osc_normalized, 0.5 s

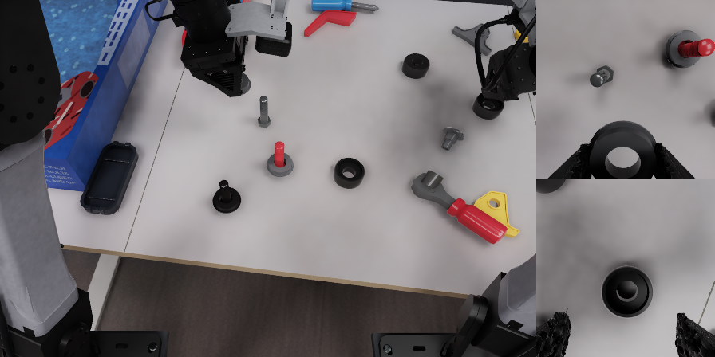R 385 -357 72, 41 8 -91, 21 -98 1, 65. L 351 51 122, -1 -25 -97, -100 5 0, 39. Camera -84 -3 555, 53 1 -85, 1 -100 -1

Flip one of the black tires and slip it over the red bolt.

[0.004, 0.007, 0.001, 0.003, -0.003, 0.002, -0.40, 0.098, -0.062, -0.030, -0.003, -0.005, 0.025, 1.00]
